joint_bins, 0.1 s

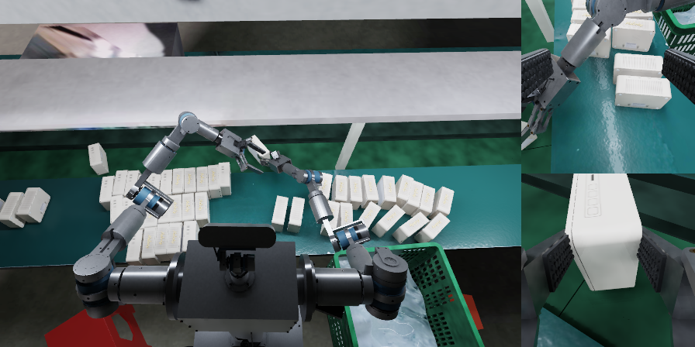R joints 142 -90 -114 -38 45 35 -32, 758 -65 63, 71 44 -54, 53 -85 0, 48. L joints -148 -95 129 -70 -73 82 45, 526 -60 317, -9 -78 -62, -99 11 0, 92. Camera -185 -38 1352, 54 -1 -84, 1 -100 2

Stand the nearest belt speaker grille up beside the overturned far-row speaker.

125 136 129 114 138 144 120 15 128 128 128 128 128 128 128 254
